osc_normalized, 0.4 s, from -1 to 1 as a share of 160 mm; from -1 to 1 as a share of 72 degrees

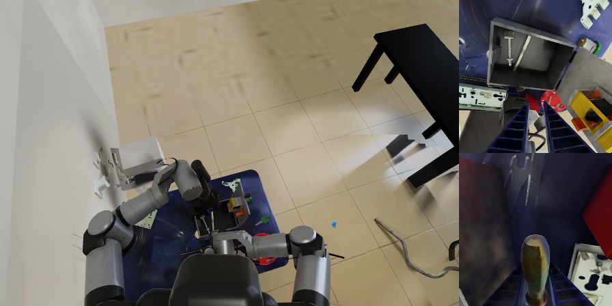R 276 6 20, 24 8 -97, -93 -26 -25, 32. L 376 17 190, -5 -24 -97, 56 -81 17, 21. Camera 73 -40 1272, 46 0 -89, 1 -100 1

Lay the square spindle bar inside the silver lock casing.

[0.000, 0.000, 0.000, 0.000, 0.000, 0.000, 1.00, -0.004, 0.080, -0.232, 0.073, -0.053, -0.210, 0.57]
